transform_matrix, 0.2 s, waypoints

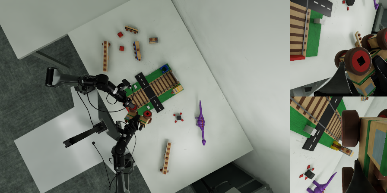R 220 -57 232, 75 43 -51, 27 50 82, 31. L 222 41 262, 28 -70 -66, 19 -63 75, 67. Camera 294 -5 1331, 2 4 -100, 88 -47 0
right matrix: -0.607 0.271 0.747 0.220 0.750 0.504 0.427 -0.057 -0.261 0.820 -0.510 0.232; gripper: 0.031
left matrix: 0.942 0.191 0.277 0.222 0.334 -0.634 -0.697 0.041 0.042 0.749 -0.661 0.262; gripper: 0.067

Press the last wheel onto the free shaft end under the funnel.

right matrix: -0.518 0.399 0.756 0.231 0.845 0.376 0.381 -0.075 -0.133 0.836 -0.532 0.234; gripper: 0.000
left matrix: 0.942 0.190 0.277 0.222 0.334 -0.635 -0.697 0.041 0.043 0.749 -0.662 0.261
